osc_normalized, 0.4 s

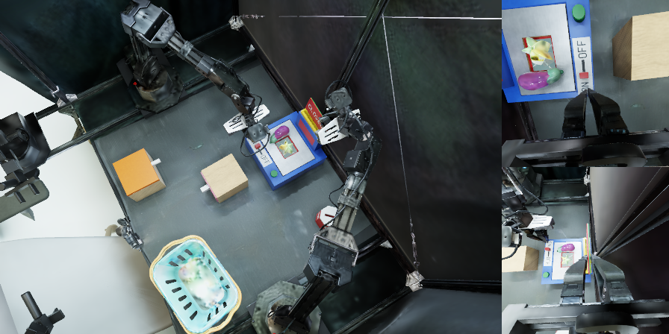R 383 -26 258, 1 72 -69, 100 -2 0, 4. L 202 88 97, 1 -34 -94, -100 3 -2, 0. Camera -33 -301 1193, 15 26 -95, 86 -50 0

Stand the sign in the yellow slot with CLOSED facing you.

[-0.001, 0.000, -0.002, 0.000, 0.000, 0.000, 1.00, -0.002, -0.001, -0.002, 0.000, 0.000, 0.000, 1.00]
